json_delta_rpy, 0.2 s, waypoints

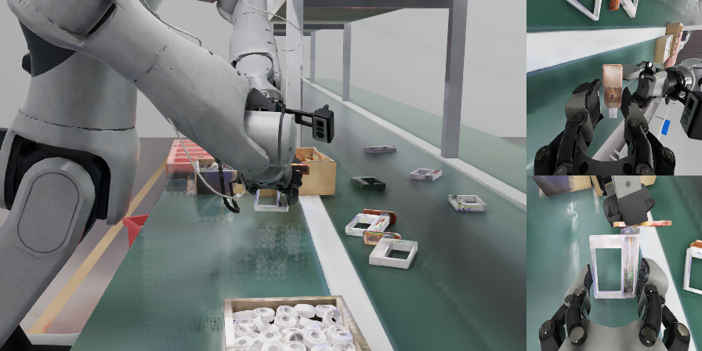R 325 -174 66, 12 87 -48, 99 -14 0, 62. L 354 -121 101, 23 -80 -56, -9 -59 80, 23. Camera 282 -1275 309, 2 98 -19, 100 -2 0

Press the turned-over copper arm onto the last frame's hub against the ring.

{"right": {"position": {"x": -0.4, "y": 1.7, "z": 1.0}, "rotation": {"roll": 0.0, "pitch": 0.0, "yaw": -0.2}, "grip": 0.18}, "left": {"position": {"x": 0.0, "y": 0.0, "z": -0.3}, "rotation": {"roll": 0.2, "pitch": 0.0, "yaw": 0.0}, "grip": 0.29}}
